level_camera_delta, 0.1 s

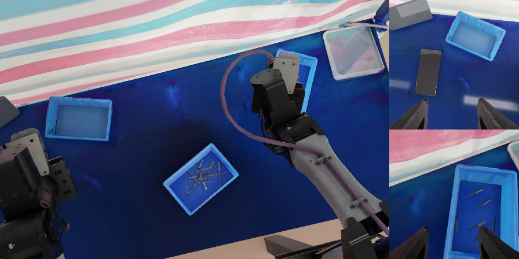R 178 1003 272, 11 76 64, 99 -3 -13, 42. L -270 839 65, -22 88 43, 93 6 37, 41. Camera 1122, 0 99 17, 100 0 0

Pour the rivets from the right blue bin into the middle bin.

R500505510509509500499 L508478480502511498501
